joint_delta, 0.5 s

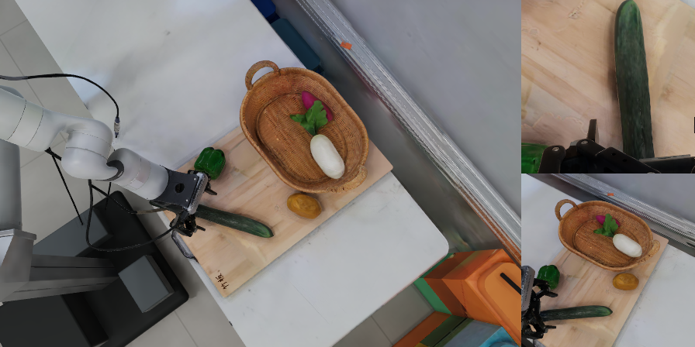R joints -90 -106 -58 -123 203 15 170, 425 -155 96, 42 -24 -88, -43 -90 5, 88. Camera 531 -313 1102, 4 23 -97, 99 -16 0

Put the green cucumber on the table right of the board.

R479496505485504463497500
